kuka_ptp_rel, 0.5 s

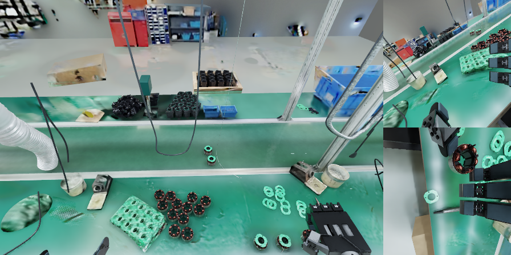R joints 60 -46 -126 -104 102 -72 -81, 272 -435 83, -17 -16 -97, -70 71 0, 32, tips -112 -62 133, -116 -120 130, -76 -119 128, -53 -137 121. L joints -9 -65 -157 134 -116 -81 -16, 218 409 141, 89 29 -35, 30 -95 -3, 114, tips -111 41 144, -161 174 130, -136 197 130, -109 215 122. Torso joints 30. Base. Camera 41 2 819, 75 0 -66, 0 -100 0

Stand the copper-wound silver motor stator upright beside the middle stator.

R: PTP_REL {A1 1.76, A2 -0.69, A3 -1.41, A4 4.95, A5 -1.27, A6 0.27, A7 3.86}
R: GRIP(30.7)
